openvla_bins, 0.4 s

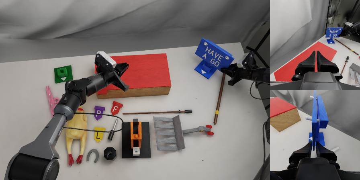R 402 -95 935, -62 -23 75, 68 -64 36, 11. L -39 -89 793, 66 -45 60, 71 64 -30, 4. Camera 899, 0 -43 -90

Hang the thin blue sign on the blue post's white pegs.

144 137 109 120 132 133 81 121 161 142 80 116 125 31
